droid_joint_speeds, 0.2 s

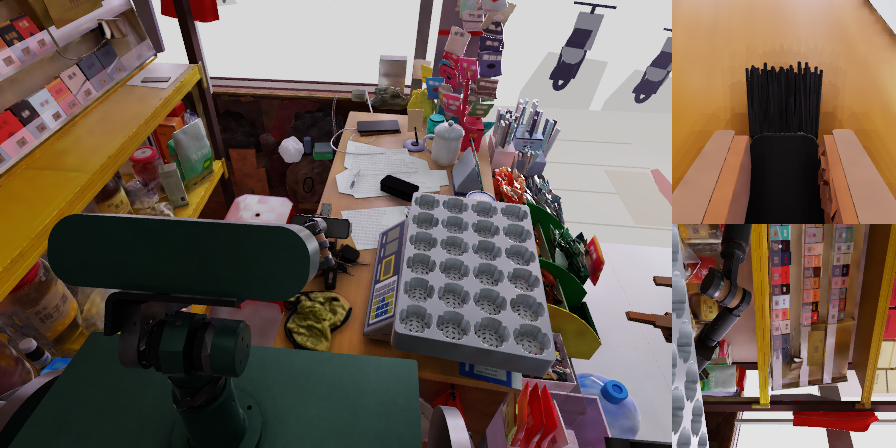R joints 117 -28 95 83 149 -93 22, 317 -509 292, 11 99 0, 0 0 100, 72. L joints 19 120 -26 -25 -3 57 -65, 729 10 18, 76 -4 -65, -5 -100 0, 15. Base. Camera -81 -110 772, 73 9 -68, 11 -99 -2

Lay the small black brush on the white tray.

[0.00, 0.00, 0.00, 0.00, 0.00, 0.00, 0.00, 0.00, -0.04, -0.02, -0.04, -0.12, -0.05, 0.14, 0.07, 1.00, 0.000, 0.000, 0.00]
